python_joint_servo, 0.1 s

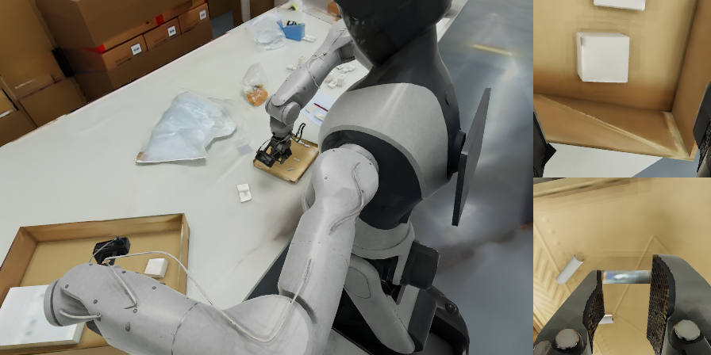R joints 15 -62 -33 -105 -6 -5 61, 343 -106 46, 0 0 -100, 99 -13 0, 24. L joints -17 14 17 -88 13 -55 -52, 311 566 167, 29 -24 -93, -64 -77 0, 79. Camera -95 609 874, 38 -55 -74, -82 -57 0
right.servo_j([0.265, -1.076, -0.578, -1.836, -0.110, -0.079, 1.067])
right.gripper.move(0.024)
left.servo_j([-0.305, 0.243, 0.304, -1.543, 0.235, -0.956, -0.900])
left.gripper.move(0.079)

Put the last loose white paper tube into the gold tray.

right.servo_j([0.243, -1.076, -0.593, -1.816, -0.129, -0.084, 1.049])
right.gripper.move(0.000)
left.gripper.move(0.080)
